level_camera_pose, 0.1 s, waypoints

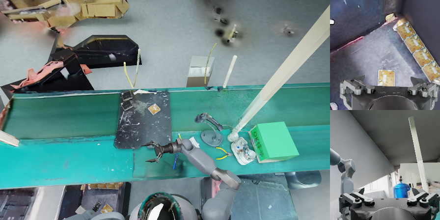R -149 1091 293, -92 -29 -26, -30 12 95, 102. L -550 1513 -21, -23 96 15, 57 0 82, 102. Camera 1329, -1 88 48, 100 1 0
R463773323408471474470512595102 L363878245477596515557500582102

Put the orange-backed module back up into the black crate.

R463773323408471474470512595103 L364867245479597516558499582103
